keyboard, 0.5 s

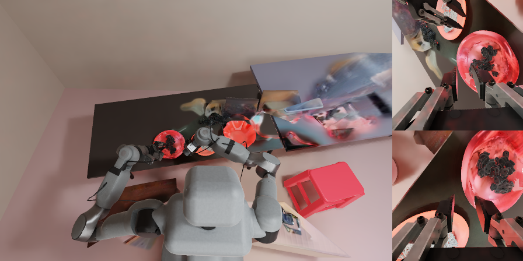R -68 1226 608, -35 91 24, -71 -42 57, 31. L -191 1121 580, 43 71 57, -42 71 -56, 21. Camera 1328, 0 85 52, 100 0 0

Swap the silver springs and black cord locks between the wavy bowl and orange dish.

R> a16 q2 l1 L> a2 r2
